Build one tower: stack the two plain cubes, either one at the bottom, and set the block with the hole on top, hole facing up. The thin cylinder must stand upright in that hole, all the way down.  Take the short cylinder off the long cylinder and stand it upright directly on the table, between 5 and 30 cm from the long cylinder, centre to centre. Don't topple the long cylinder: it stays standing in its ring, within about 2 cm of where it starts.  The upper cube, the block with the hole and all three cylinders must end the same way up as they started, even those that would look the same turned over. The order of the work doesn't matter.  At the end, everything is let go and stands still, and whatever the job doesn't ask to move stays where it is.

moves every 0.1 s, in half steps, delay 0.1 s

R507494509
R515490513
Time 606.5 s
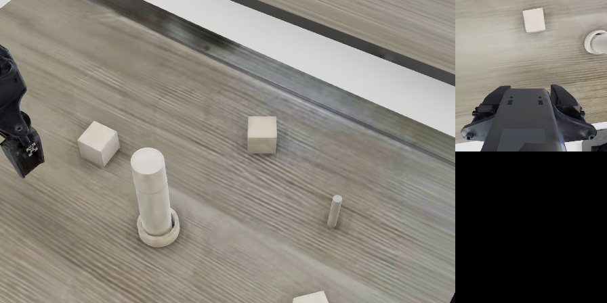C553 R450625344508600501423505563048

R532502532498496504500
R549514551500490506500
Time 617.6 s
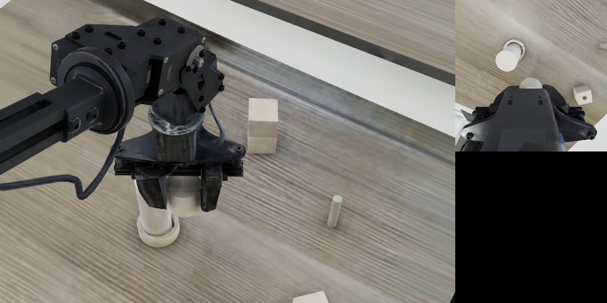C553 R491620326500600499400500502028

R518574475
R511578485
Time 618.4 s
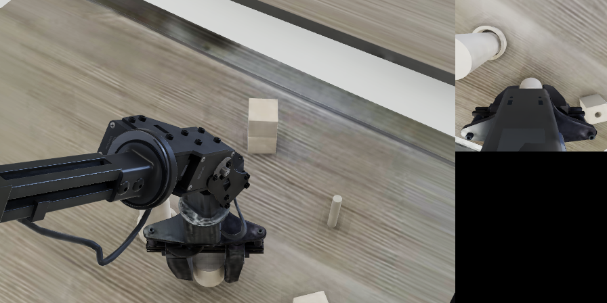C553 R495640321501600499400501502028

R500508500
hold
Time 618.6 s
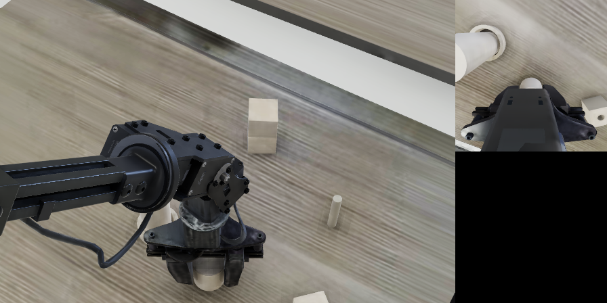C553 R495641321501600499400501503028

hold
hold
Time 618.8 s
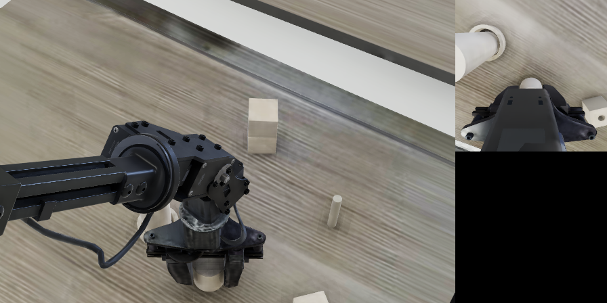C553 R495641321501600499400501503028

R502506496
R507512490
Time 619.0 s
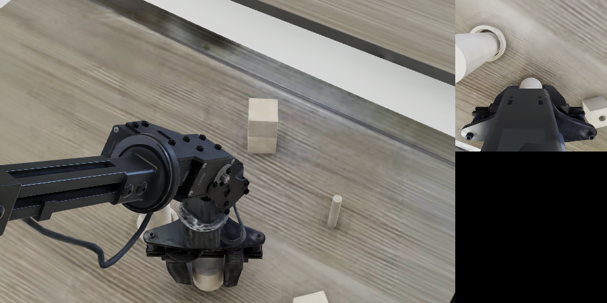C553 R495641322501600500400501503028

R507514492
R504514494
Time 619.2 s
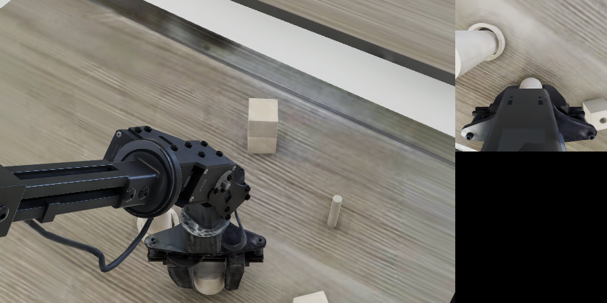C553 R496643321500600500400500502028

R500510498
R500508498
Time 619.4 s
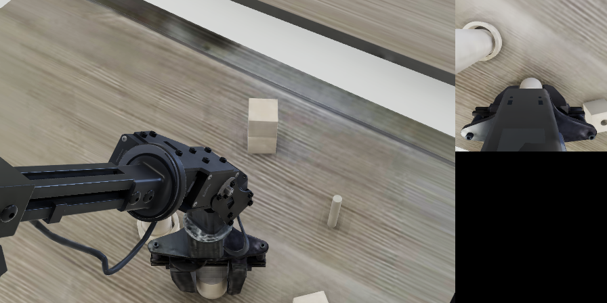C553 R496644321501600500400501502028

R500506498502502500514
R500504498502500500511
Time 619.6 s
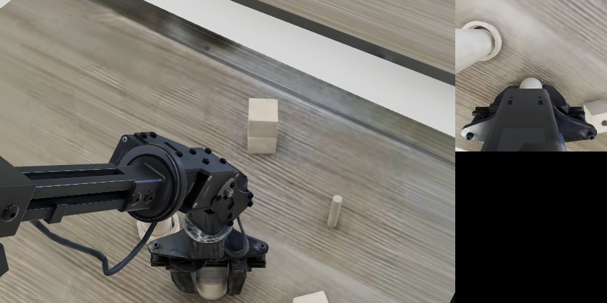C553 R496644321501600500400501502030

R498504496498500502507
hold
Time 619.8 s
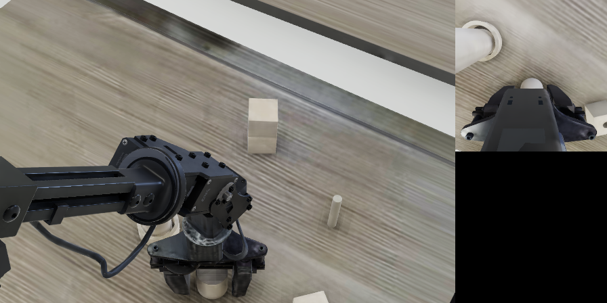C553 R496645321501600501400501502039

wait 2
R504478500500502498509
R510456505502502496509
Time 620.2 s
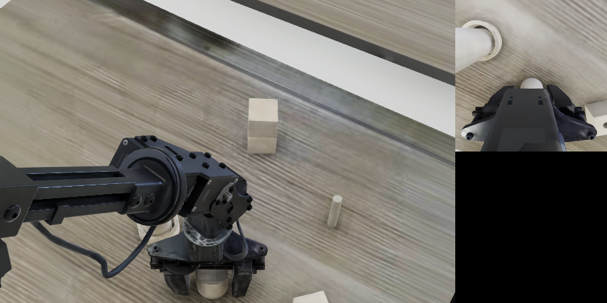C553 R496645321500600500400500502040

R514434503502498496505
R518420501502496496500
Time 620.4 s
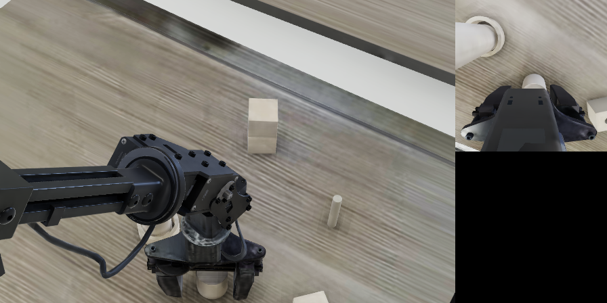C553 R495642320499600499400499502047

R538440495502488496500
R555466486500480498500
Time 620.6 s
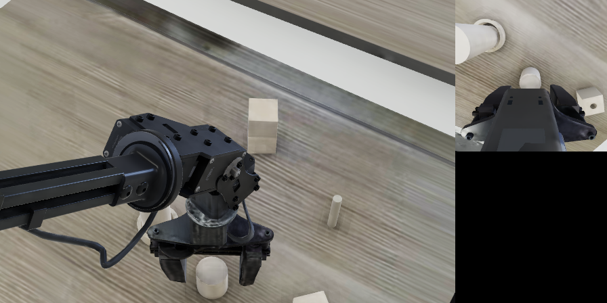C553 R498634320500600500400500498047

R576486475500476498500
R590492472500468498500
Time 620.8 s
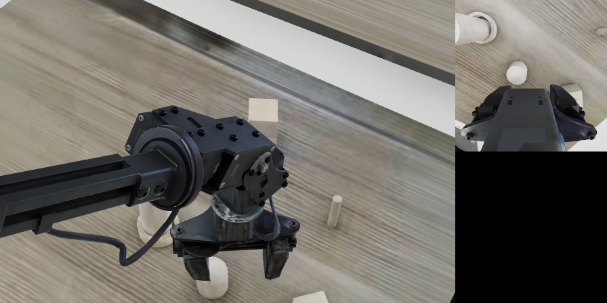C553 R504632318501600501400501491047

R576502473500478498500
R560508480500486498500
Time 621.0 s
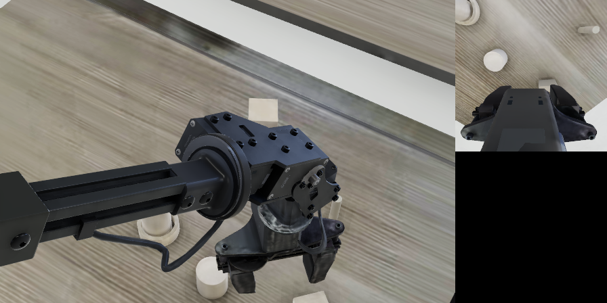C553 R512632315501600501402501480047

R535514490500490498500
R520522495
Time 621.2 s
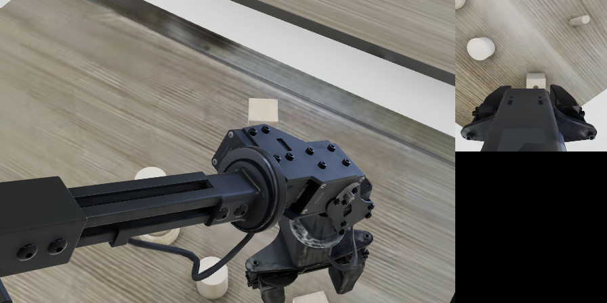C553 R517633313501600501403501476047

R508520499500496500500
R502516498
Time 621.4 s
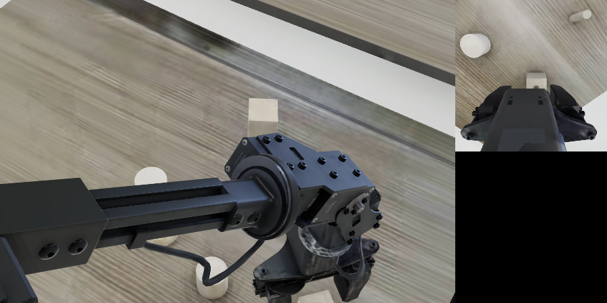C553 R518635313500600500403500474047

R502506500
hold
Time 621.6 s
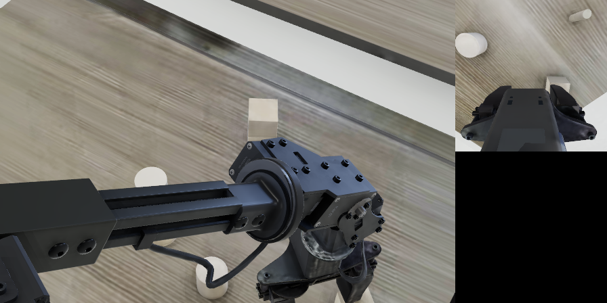C553 R518636313501600501404501474047

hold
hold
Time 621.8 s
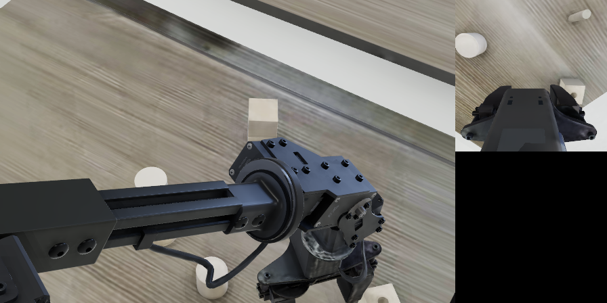C553 R518636313501600501404501474047

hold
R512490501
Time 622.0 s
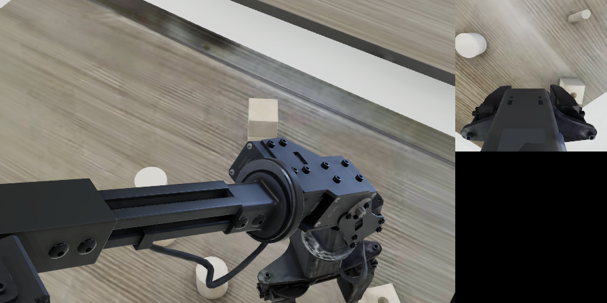C553 R518636313501600501404501474047

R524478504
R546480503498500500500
